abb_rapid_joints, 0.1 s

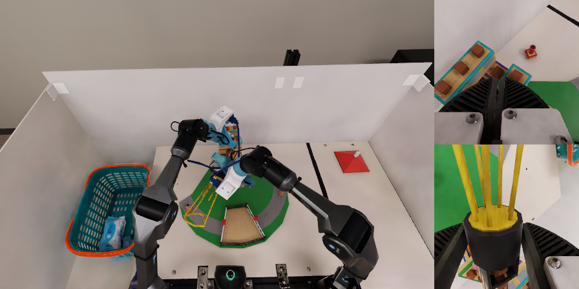R joints 43 103 -101 2 61 -107, 337 57 212, 35 38 -86, 39 77 50, 54. L joints -21 117 -119 -23 57 33, 498 18 238, 48 -53 -70, -74 -67 0, 0. Camera -80 70 905, 63 0 -78, -2 -100 -1
T_ROB_R: MoveAbsJ [42.7,103.4,-100.6,2.3,60.7,-106.9], vmax, fine, tool0;
T_ROB_R: g_MoveTo 54.0;
T_ROB_L: MoveAbsJ [-21.2,117.2,-119.1,-22.8,57.2,33.2], vmax, fine, tool0;
T_ROB_L: g_MoveTo 0.0;

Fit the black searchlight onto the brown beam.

T_ROB_R: MoveAbsJ [42.8,103.5,-101.3,1.9,61.4,-106.9], vmax, fine, tool0;
T_ROB_R: g_MoveTo 13.3;
